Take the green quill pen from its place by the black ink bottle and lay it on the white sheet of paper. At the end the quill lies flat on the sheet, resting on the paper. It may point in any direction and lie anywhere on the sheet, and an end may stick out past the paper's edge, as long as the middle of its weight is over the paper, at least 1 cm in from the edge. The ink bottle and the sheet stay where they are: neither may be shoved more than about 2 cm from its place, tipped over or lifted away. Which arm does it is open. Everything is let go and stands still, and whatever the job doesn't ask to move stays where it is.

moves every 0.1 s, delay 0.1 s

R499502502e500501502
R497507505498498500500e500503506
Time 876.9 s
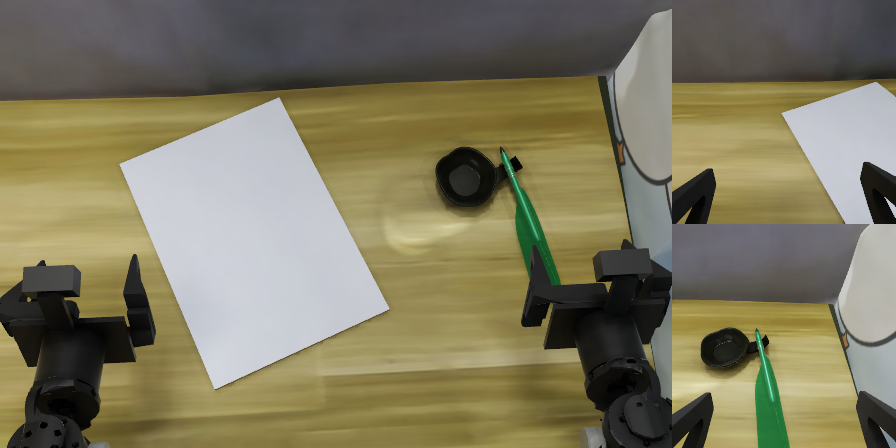C568 R562710325496534594600499505089e566700166 L439708320496535594600501504089e453700162

R495511512497495499500e499506514
R493517519496493499500e499509522
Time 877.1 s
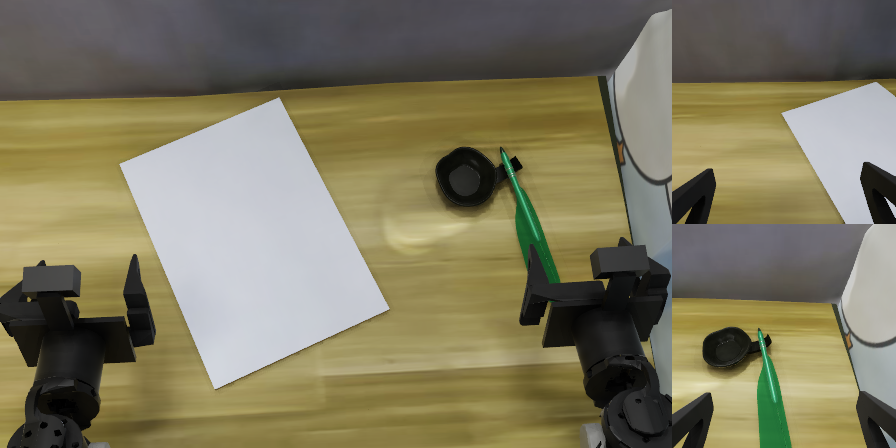C568 R561711326493536593600498508089e566701167 L439708320496535594600501504089e453700162

R495519524496493499500e499511528
R494520526495492499500e499511531
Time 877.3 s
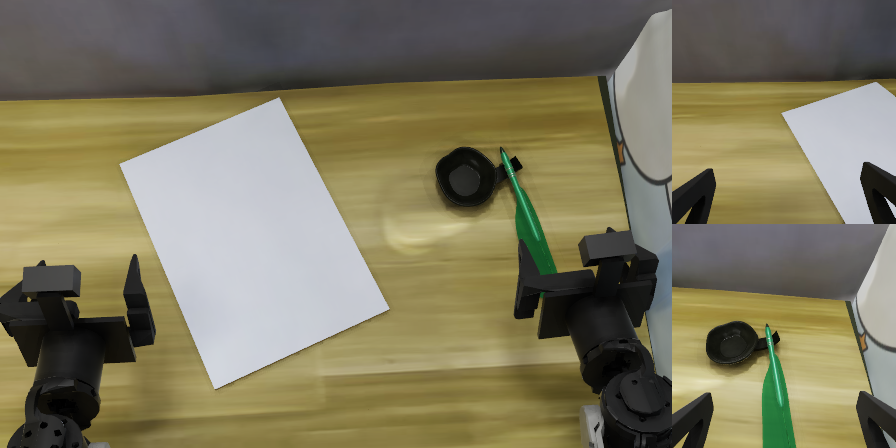C568 R559716331487539591599497515089e566703173 L439708320496535594600501504089e453700162

R493520526494492500500e499511533
R494519526494493500500e499509533
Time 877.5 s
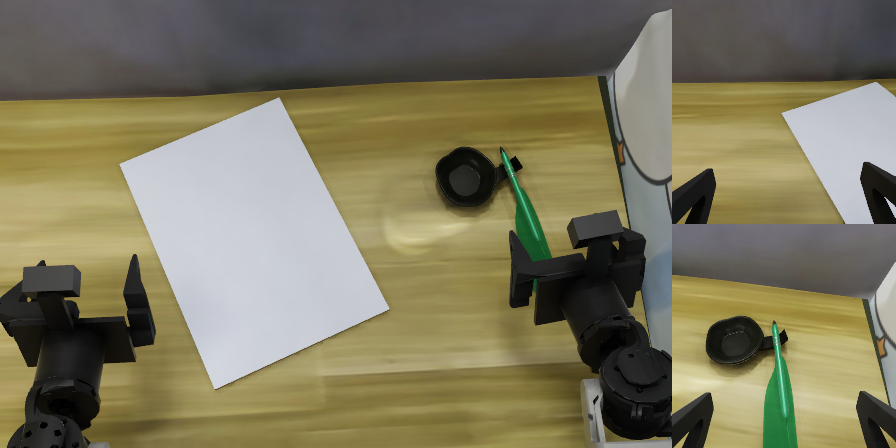C568 R558719335483543589598497520089e565705178 L439708320496535594600501504089e453700162

R495516524495493500500e498508531
R495514520495494501500e498506527
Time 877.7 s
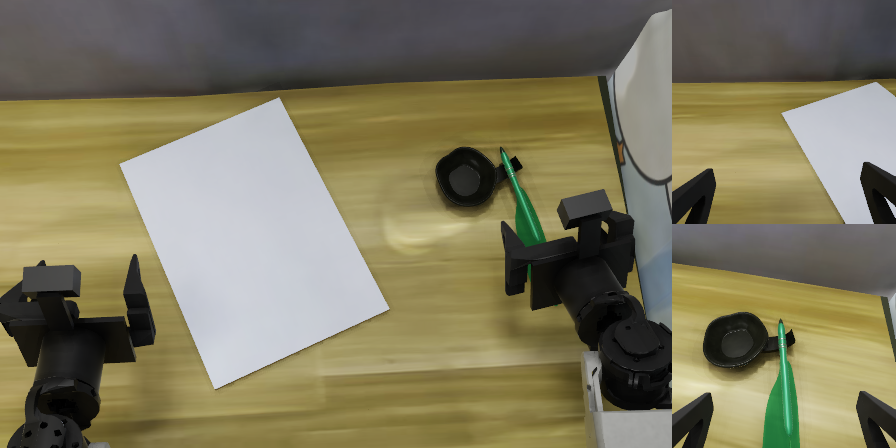C568 R556724341477547585596498527089e565707186 L439708320496535594600501504089e453700162

R497510515496496501500e498504521
R497507509498498501500e499502512
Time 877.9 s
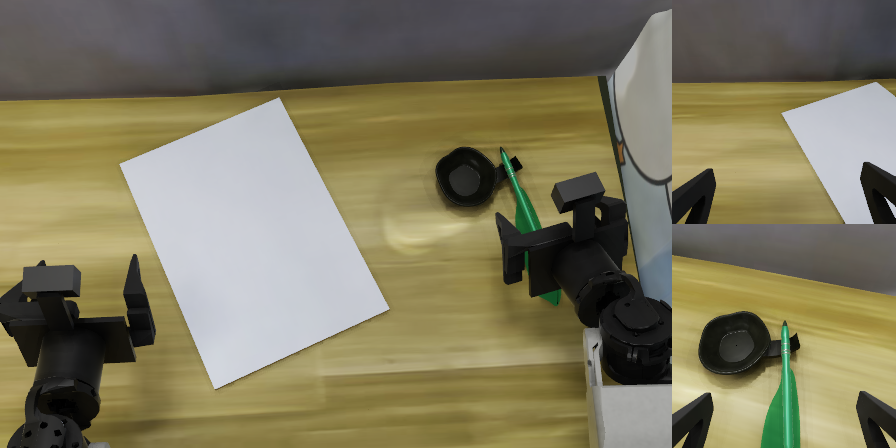C568 R556726344474550583595499530089e565708191 L439708320496535594600501504089e453700162

R498503504e499501504
R499502500
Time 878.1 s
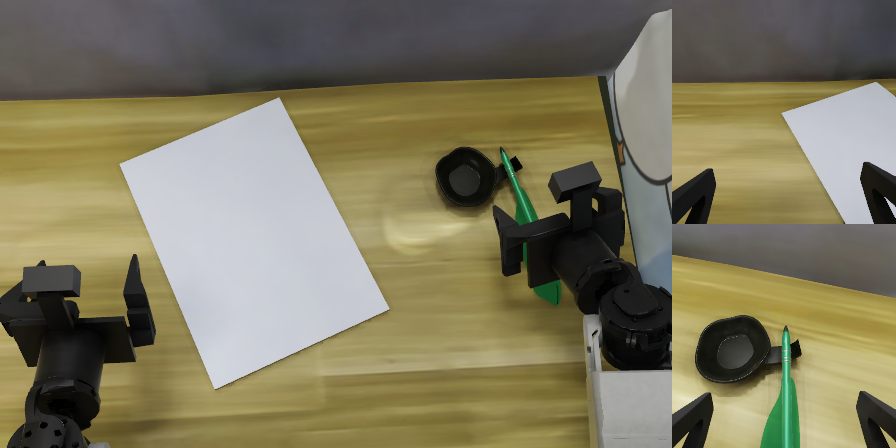C568 R556726346474550583595499531089e564708192 L439708320496535594600501504089e453700162

R499502498
R499503498
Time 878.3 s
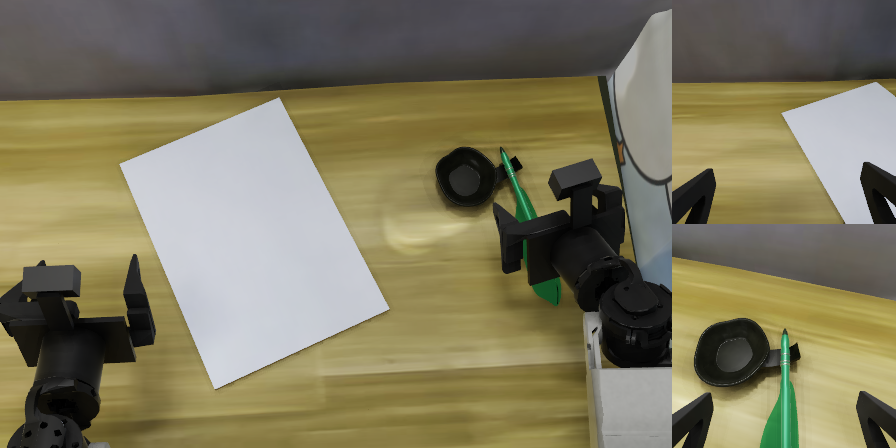C568 R556726346474550583595499531089e564708193 L439708320496535594600501504089e453700162

R499502498
R499502498
R499502499
hold
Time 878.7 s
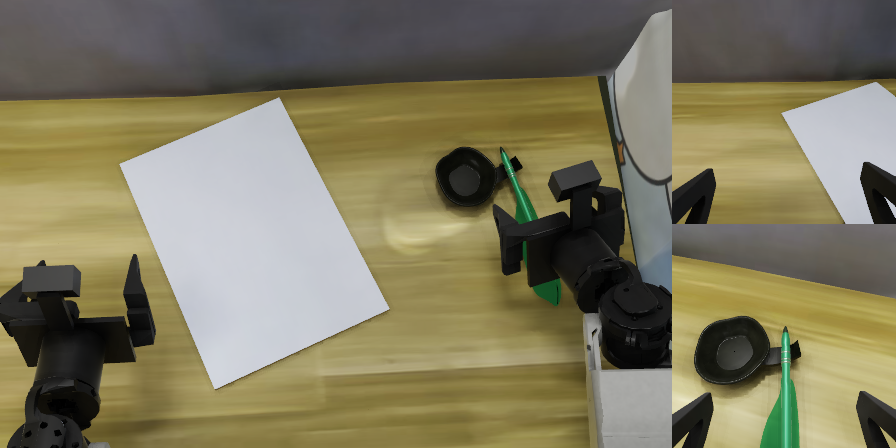C568 R556726346474550583595499531089e564708193 L439708320496535594600501504089e453700162

hold
hold
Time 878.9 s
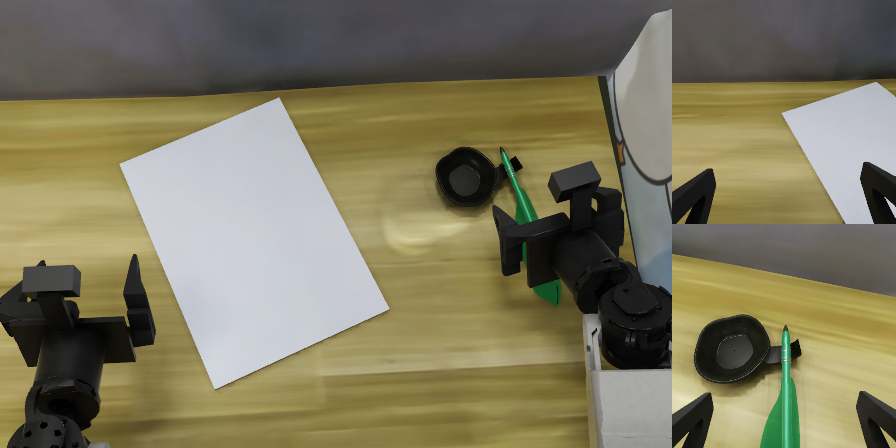C568 R556726346474550583595499531089e564708193 L439708320496535594600501504089e453700162

hold
R498503505500500499460
R497506511500500499460
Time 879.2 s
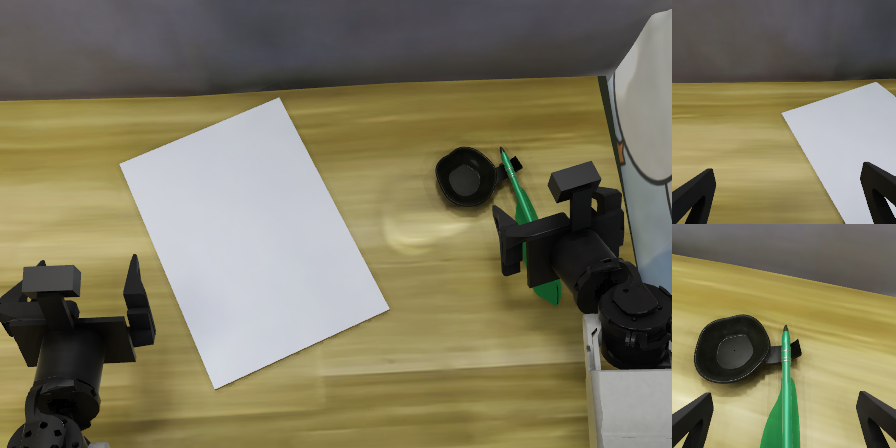C568 R556727346474550583595499530075e564708193 L439708320496535594600501504089e453700162

R497510514500501500460
R497508516500500500475
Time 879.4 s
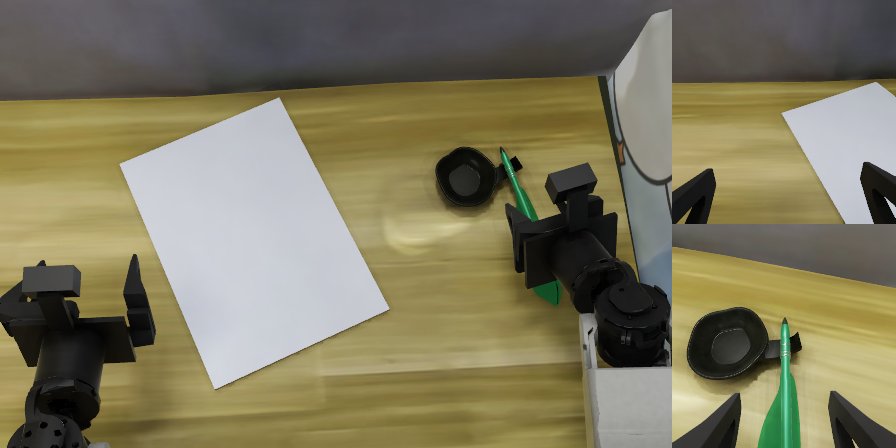C568 R556730348475551582595499530039e564708195 L439708320496535594600501504089e453700162

R497504511500500500491
R499506507
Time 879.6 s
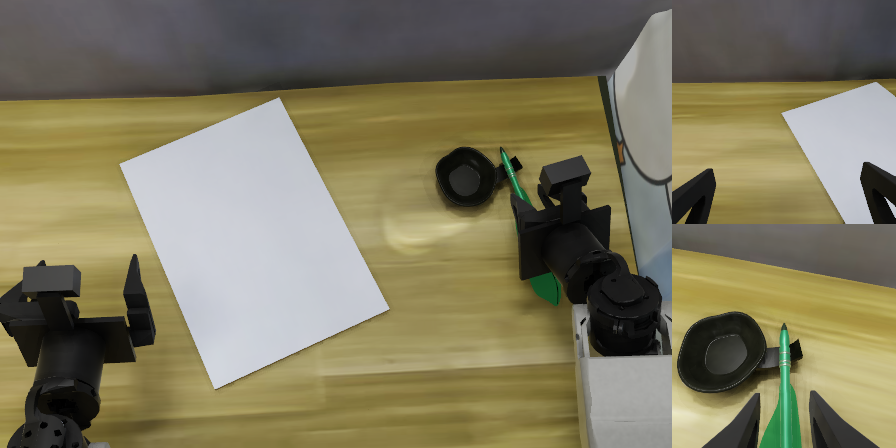C568 R555732350475551582595500530029e563709197 L439708320496535594600501504089e453700162

R499507505
R499509504
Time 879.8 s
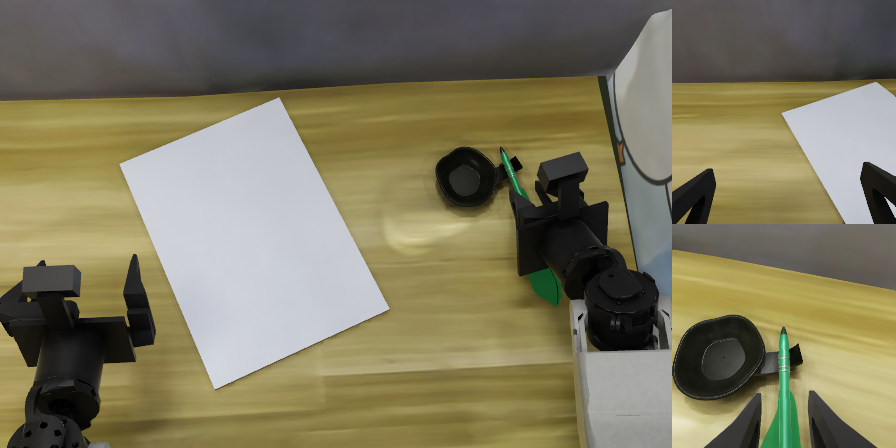C568 R555733351475551582596500530029e563709197 L439708320496535594600501504089e453700162

R498507504e506500502
R499502503e507500501
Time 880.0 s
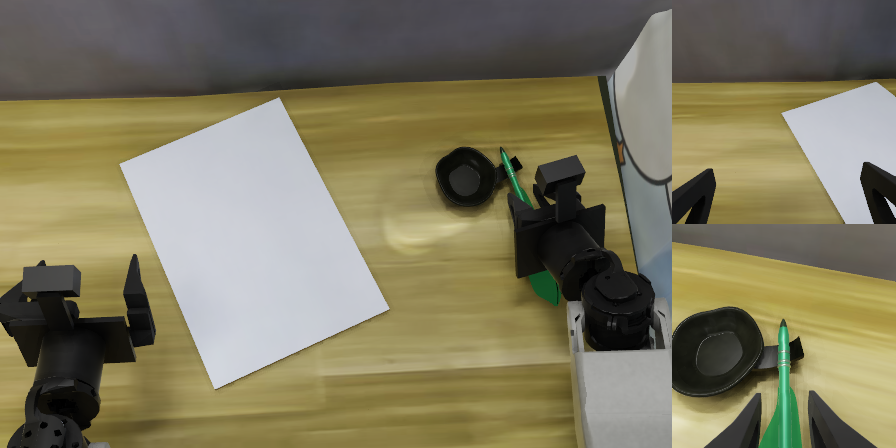C568 R555735351476552582596499529029e563709198 L439708320496535594600501504089e453700162

R499503502
R501504502
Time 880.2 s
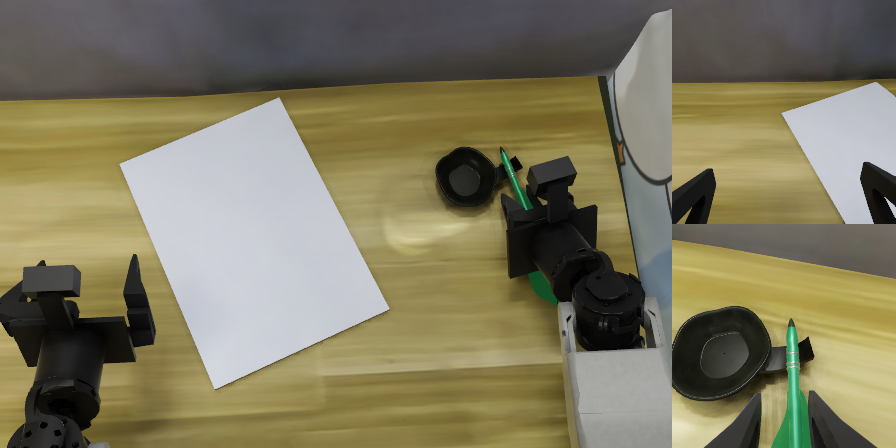C568 R553736351475551582595499530029e563709198 L439708320496535594600501504089e453700162

R502506502
R502504502
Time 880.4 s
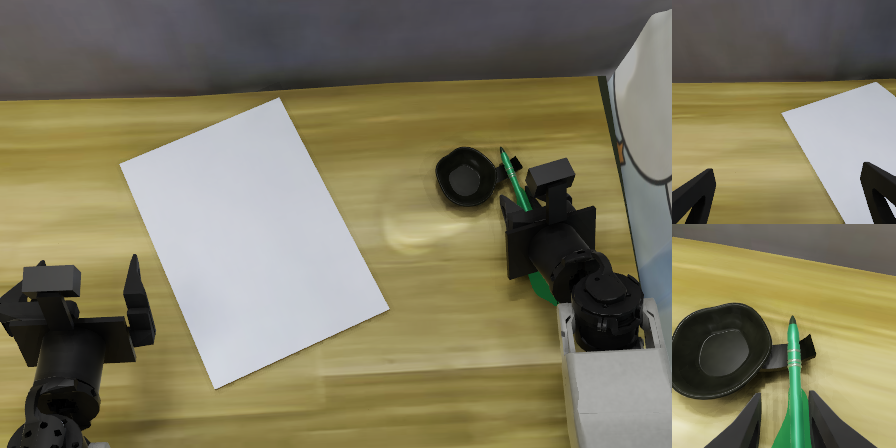C568 R553737351475551582595500530029e563709198 L439708320496535594600501504089e453700162

R501500502
R501498502
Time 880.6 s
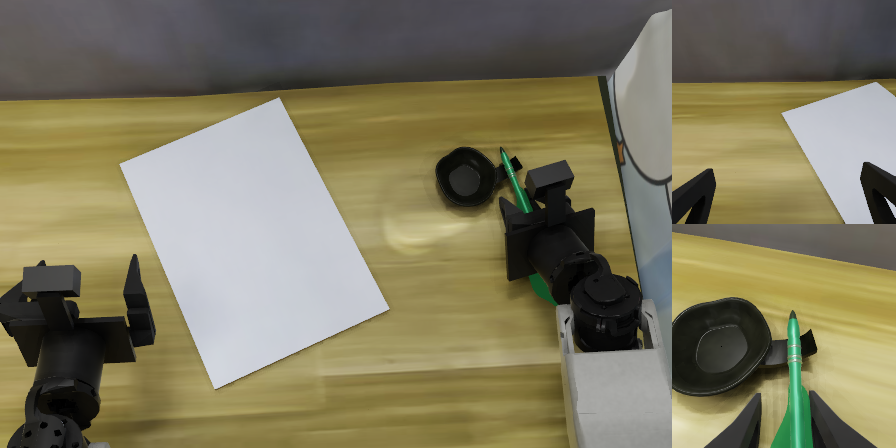C568 R553738351475552582595500530029e563709198 L439708320496535594600501504089e453700162

R501497502
R501497502
R501497502
R501498501
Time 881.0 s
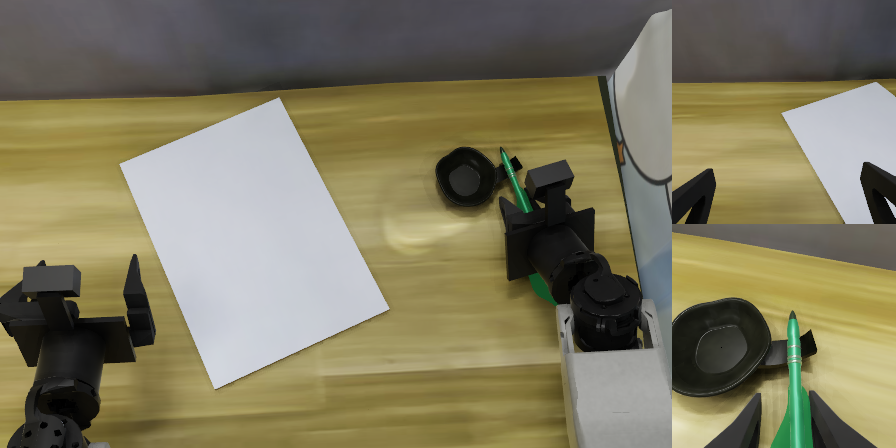C568 R553738351475551582595500530029e564709198 L439708320496535594600501504089e453700162

hold
hold
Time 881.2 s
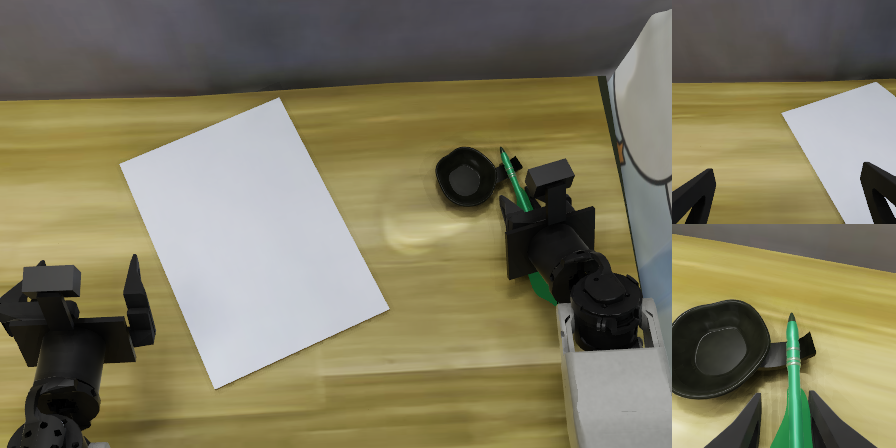C568 R553738352475551582595499530029e564709198 L439708320496535594600501504089e453700162

hold
R503500501500500500471
R505500502500500500471
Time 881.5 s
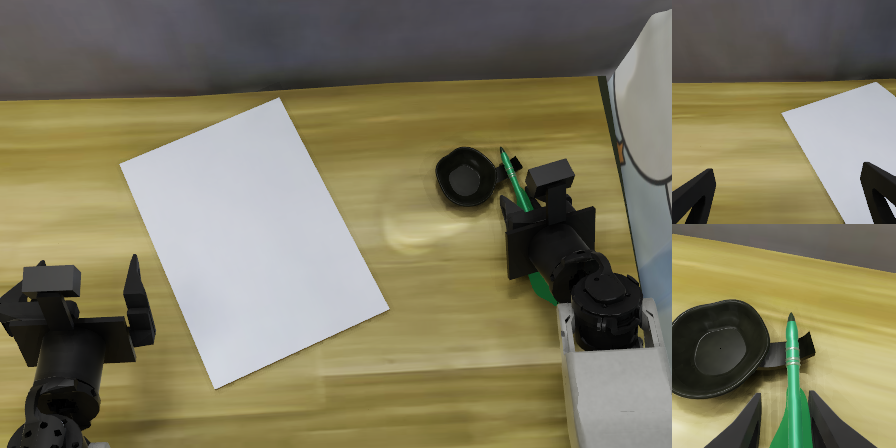C568 R553738352475551582595499530022e564709198 L439708320496535594600501504089e453700162

R505500502501500500486
R502500501500500500494
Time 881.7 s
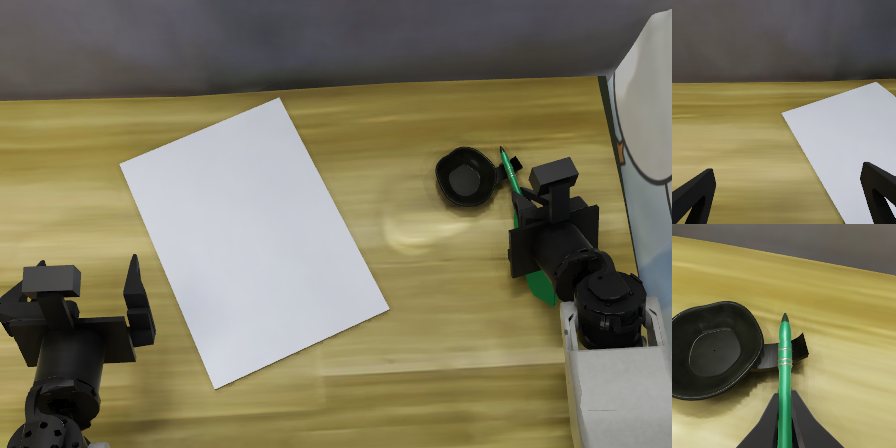C568 R555737352475551582596499530007e564709198 L439708320496535594600501504089e453700162

R499501499500500500494
R499501499500500500494
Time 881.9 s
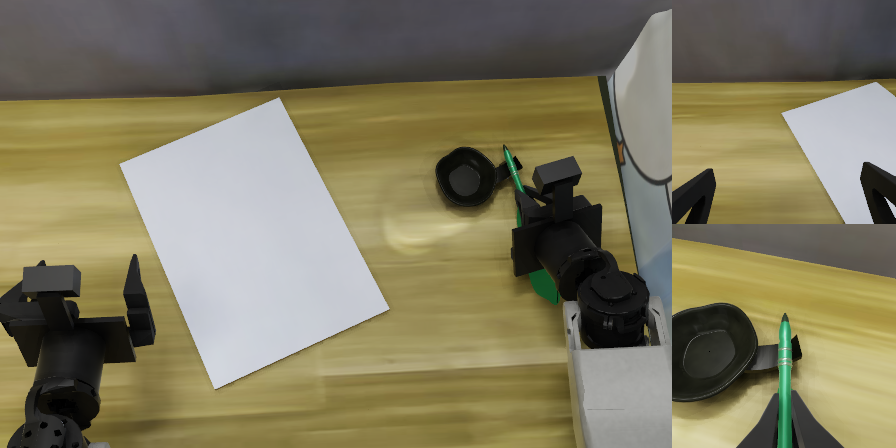C568 R555737352475551583596499529007e564709199 L439708320496535594600501504089e453700162

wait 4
R499489500501500501494
R498478500503500501494
R484468498504497502494
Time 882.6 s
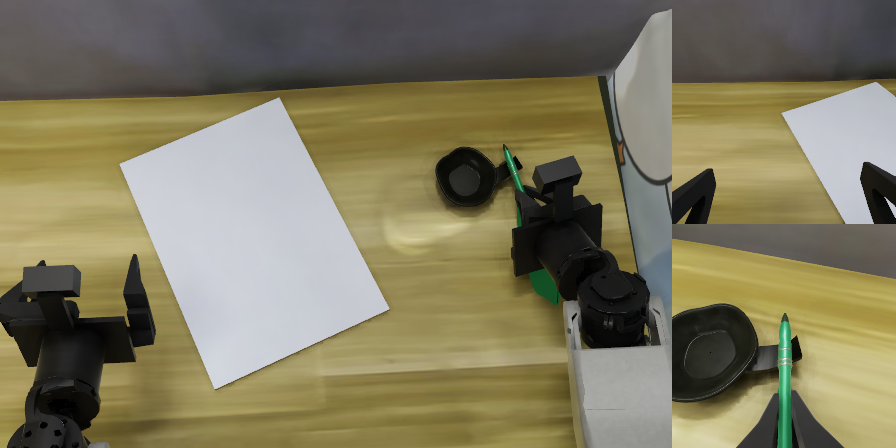C568 R555735352475550583596499530007e564709199 L439708320496535594600501504089e453700162

R471463496505495502494
R464477494502494501494
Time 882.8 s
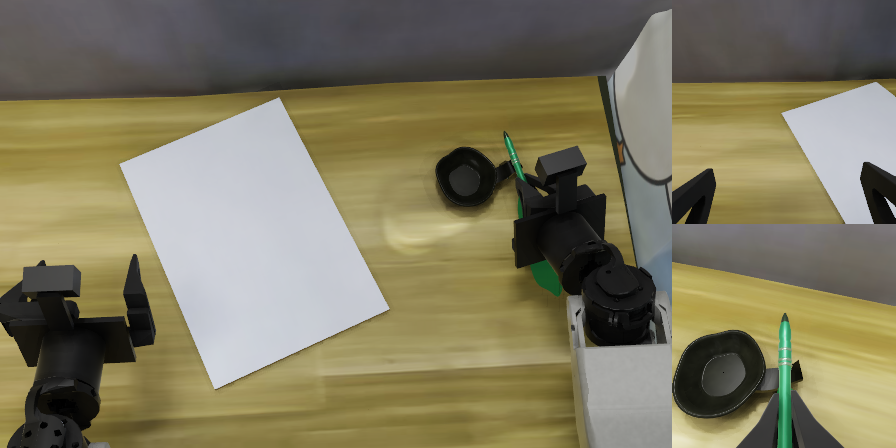C568 R553728353473546584595498531007e564709198 L439708320496535594600501504089e453700162

R460492493500493500494
R464498494499494500494
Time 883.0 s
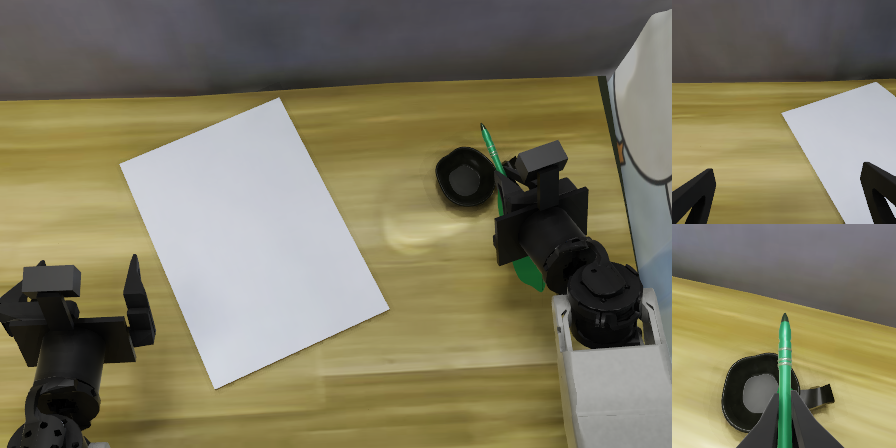C568 R544723351468544584593499536007e564709197 L439708320496535594600501504089e453700162

R466500495499494500494
R465501495499494500494
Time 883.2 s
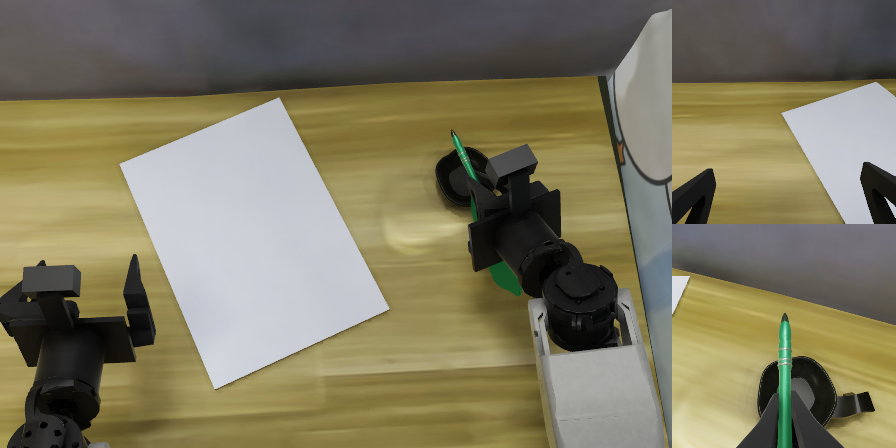C568 R536723349464546581591499541007e563709197 L439708320496535594600501504089e453700162

R464500495499494500494
R464501495498494500494e501500503
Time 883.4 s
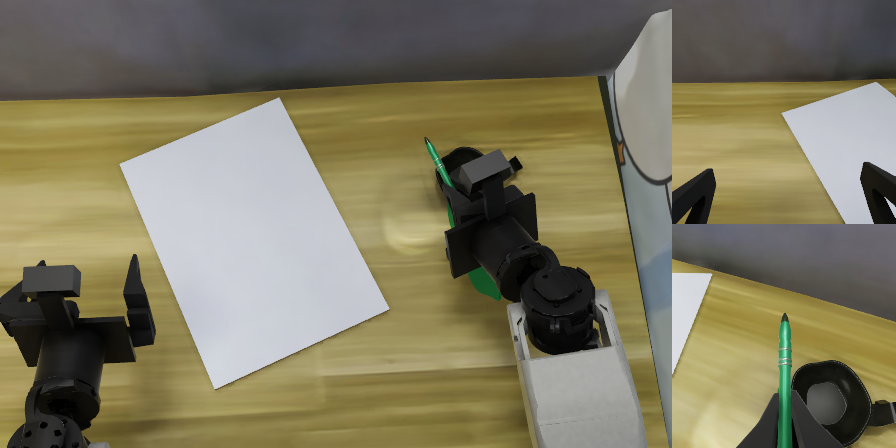C568 R530724348461546580590499544007e562709197 L439708320496535594600501504089e453700162

R464501495498494500494e502501505
R466500497499494499494
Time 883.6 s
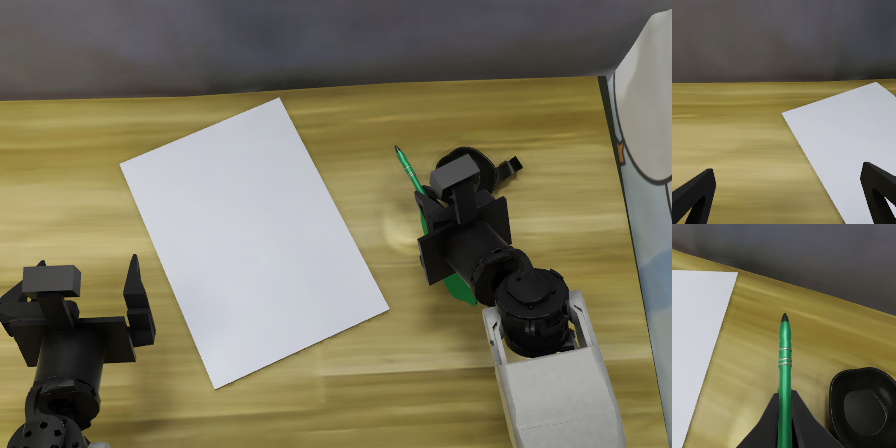C568 R519724346457547577587500549007e561709197 L439708320496535594600501504089e453700162

R469502497499494499494
R467504497499494499494
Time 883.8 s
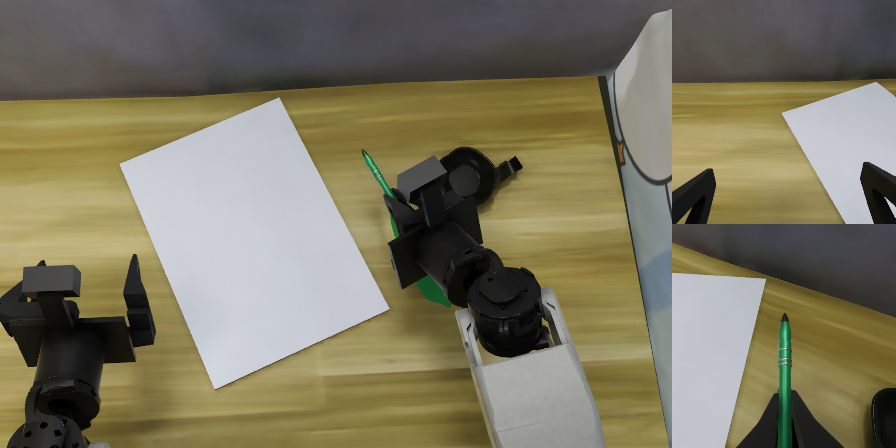C568 R514723345454547575585501552007e561709198 L439708320496535594600501504089e453700162

R468504497499494498494
R464504496498493499494
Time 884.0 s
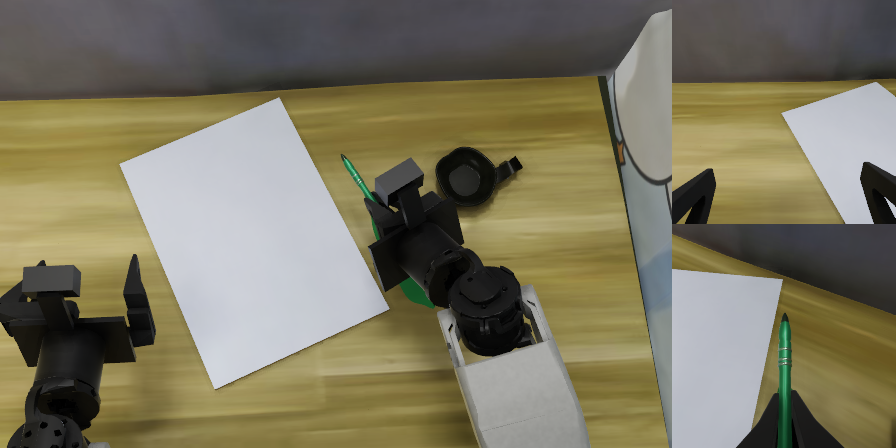C568 R508725344452548573583500555007e561709199 L439708320496535594600501504089e453700162

R465505496498494499494
R467505497499495499494
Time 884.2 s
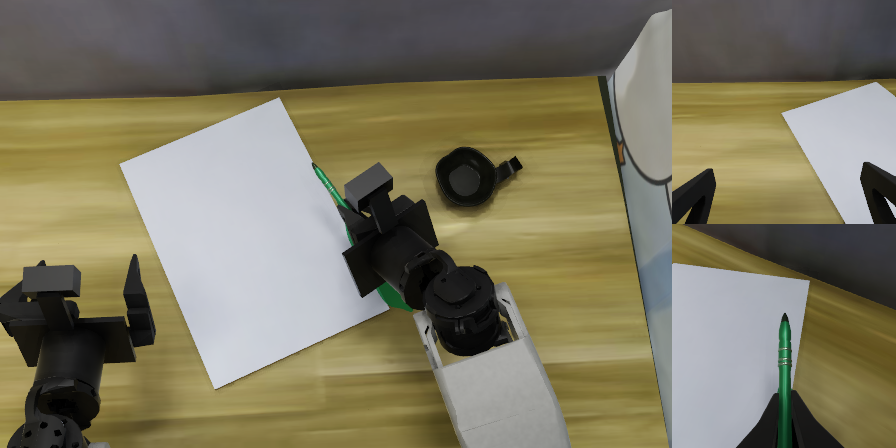C568 R499726342448550569580500560007e560709201 L439708320496535594600501504089e453700162

R469508497498495499494
R474509498498495499494
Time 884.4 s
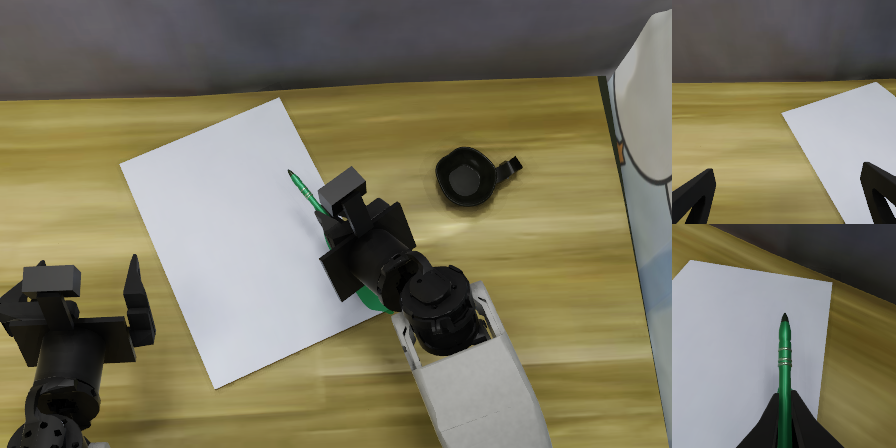C568 R493728341446551567577500563007e558709203 L439708320496535594600501504089e453700162

R480509499499496498494
R485506499
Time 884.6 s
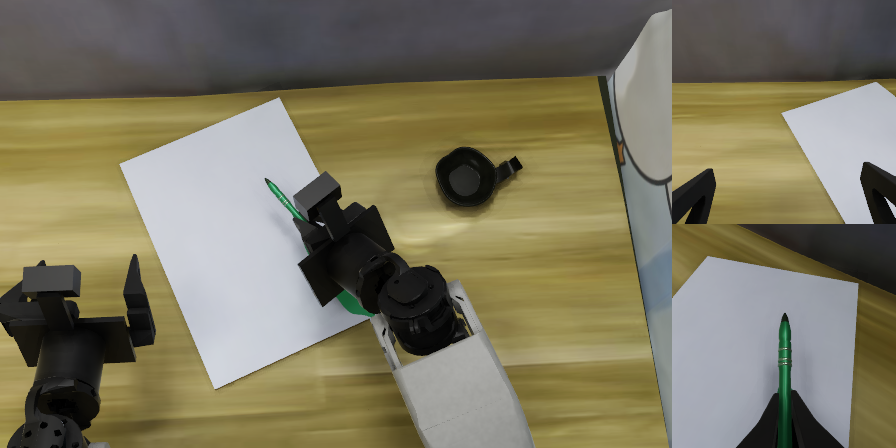C568 R488730340444552564575500566007e557709204 L439708320496535594600501504089e453700162

R491508500498499499494
R493509500e504500506
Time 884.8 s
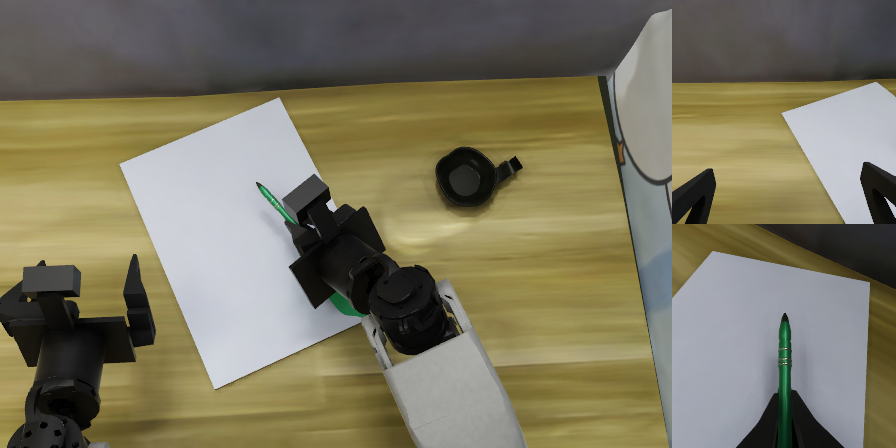C568 R487731340444553564575499566007e557709205 L439708320496535594600501504089e453700162

R496509500499499499494e506500506
R496507500
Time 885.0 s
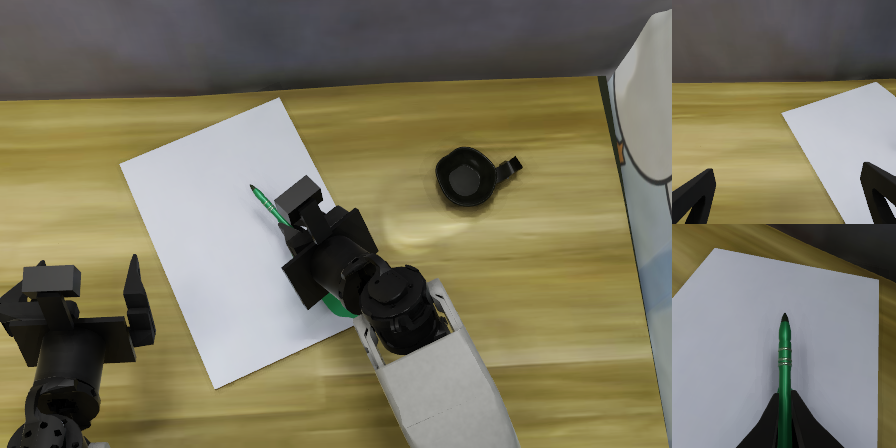C568 R484732340444554563575500567007e557709206 L439708320496535594600501504089e453700162

R499508500499499499494
R499508500
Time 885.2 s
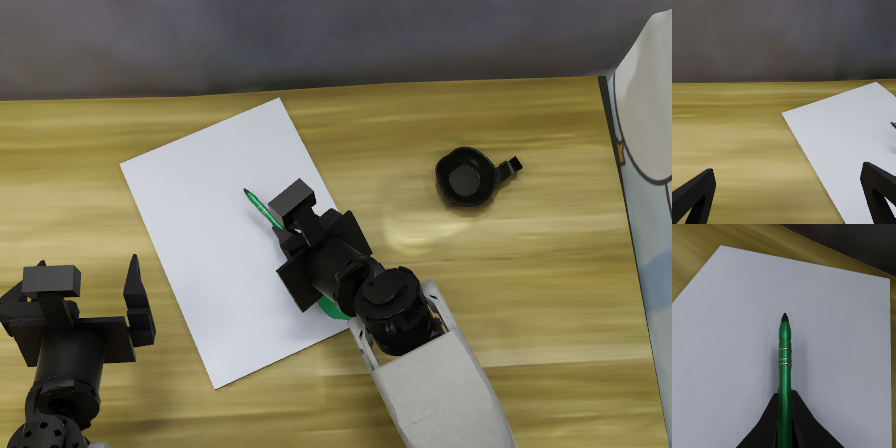C568 R484734340444554562574500567007e557709206 L439708320496535594600501504089e453700162

R498507501499500499494
R498505500
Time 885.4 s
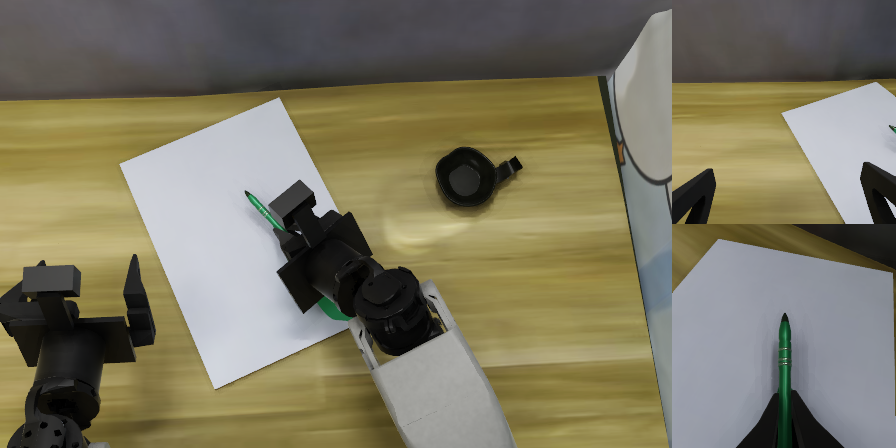C568 R484735340444555562574500567007e557710206 L439708320496535594600501504089e453700162

R499503500
hold
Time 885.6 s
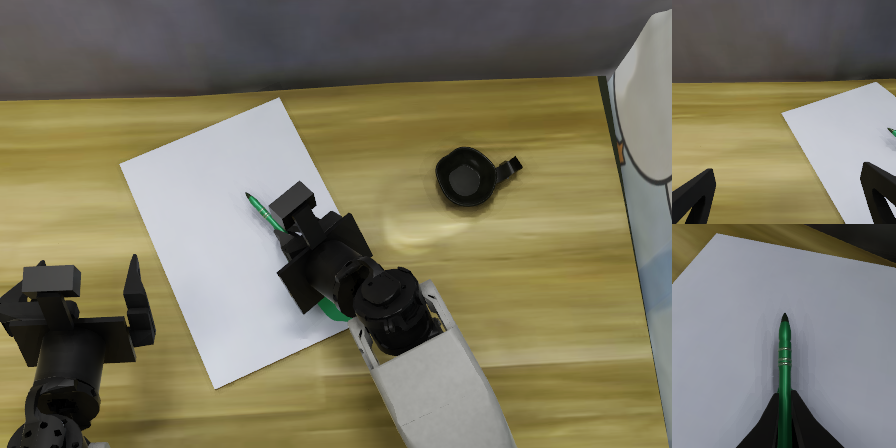C568 R484736340444556562574500567007e557710206 L439708320496535594600501504089e453700162

hold
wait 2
R499497500500500500540
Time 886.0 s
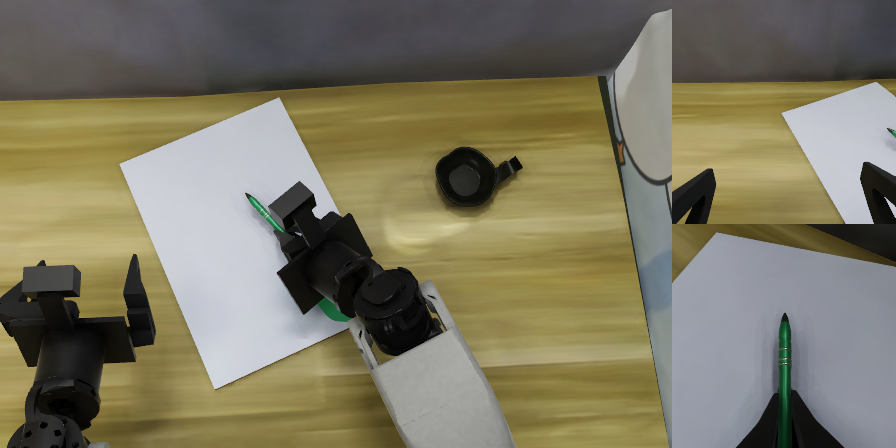C568 R484736340444556561574500567007e557710206 L439708320496535594600501504089e453700162

R500494500501500500540
R499476501504500502540
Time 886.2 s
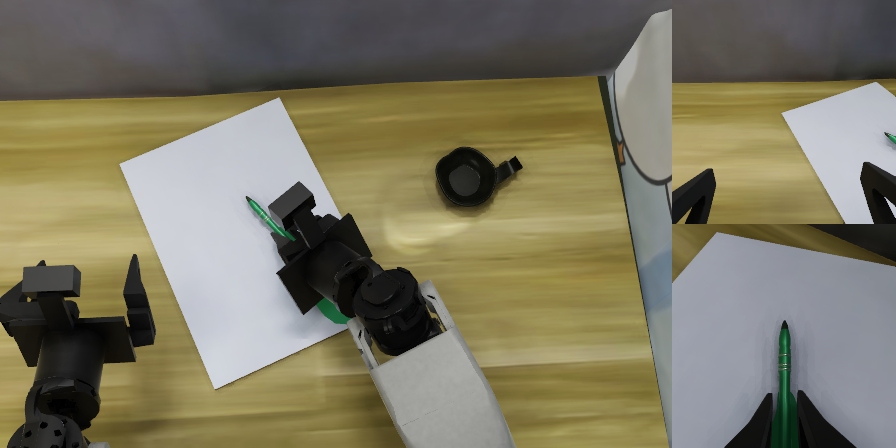C568 R484736340444556561574500567036e557710206 L439708320496535594600501504089e453700162

R499459501506500505540
R499456502507500506540
